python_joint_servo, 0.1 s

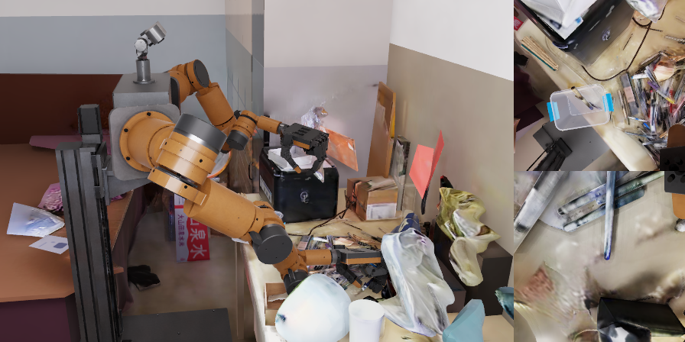R joints 147 -90 -67 23 9 -58 -38, 618 -243 13, 8 -13 -99, -85 50 -13, 31, tips -98 -79 144, -92 -109 146, -67 -125 144, -37 -90 43, -19 -109 34. L joints -114 -79 -54 113 -161 53 -41, 475 94 307, -16 -14 -98, 99 1 -16, 30, tips -98 79 145, -91 109 148, -65 123 145, -37 90 42, -18 109 36. Camera 32 -1706 984, 13 93 -34, 99 -14 0
right.servo_j([2.563, -1.565, -1.168, 0.403, 0.149, -1.009, -0.665])
right.gripper.move(0.031)
right.move_thumb(-0.098, -0.079, 0.144)
right.move_index(-0.092, -0.109, 0.146)
right.move_middle(-0.067, -0.125, 0.144)
right.move_ring(-0.037, -0.090, 0.043)
right.move_little(-0.019, -0.109, 0.034)
left.servo_j([-1.996, -1.378, -0.939, 1.974, -2.818, 0.919, -0.707])
left.gripper.move(0.030)
left.move_thumb(-0.098, 0.079, 0.145)
left.move_index(-0.091, 0.109, 0.148)
left.move_middle(-0.065, 0.123, 0.145)
left.move_ring(-0.037, 0.090, 0.042)
left.move_little(-0.018, 0.109, 0.036)

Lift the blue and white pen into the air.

right.servo_j([2.545, -1.598, -1.291, 0.312, 0.260, -0.944, -0.656])
right.gripper.move(0.030)
right.move_middle(-0.067, -0.124, 0.144)
left.move_index(-0.092, 0.110, 0.148)
left.move_middle(-0.066, 0.124, 0.145)
left.move_ring(-0.037, 0.091, 0.042)
